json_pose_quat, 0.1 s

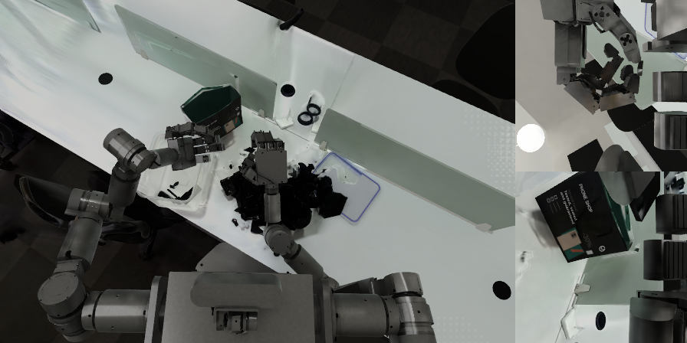R 498 -18 368, 58 44 -69, -80 46 -38, 9, tips -60 -80 124, -62 -100 125, -34 -104 111, -6 -90 63. L 505 101 431, 30 -90 31, 6 -30 -95, 23, tips -58 92 119, -58 118 116, -34 142 123, -11 105 33. Camera 46 -25 1348, 35 -1 -94, 2 -100 1
{"right": {"position": [0.498, -0.018, 0.368], "rotation": [0.396, -0.518, 0.758, 0.021], "gripper": 0.009, "thumb": [-0.060, -0.080, 0.124], "index": [-0.062, -0.100, 0.125], "middle": [-0.034, -0.104, 0.111], "ring": [-0.006, -0.090, 0.063]}, "left": {"position": [0.505, 0.101, 0.431], "rotation": [0.115, -0.104, 0.580, -0.800], "gripper": 0.023, "thumb": [-0.058, 0.092, 0.119], "index": [-0.058, 0.118, 0.116], "middle": [-0.034, 0.142, 0.123], "ring": [-0.011, 0.105, 0.033]}}

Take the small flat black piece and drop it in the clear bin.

{"right": {"rotation": [0.396, -0.517, 0.758, 0.020], "gripper": 0.008, "index": [-0.063, -0.101, 0.125], "middle": [-0.034, -0.104, 0.110]}, "left": {"position": [0.504, 0.077, 0.410], "rotation": [0.120, -0.053, 0.652, -0.747], "thumb": [-0.057, 0.093, 0.118], "ring": [-0.011, 0.105, 0.032]}}
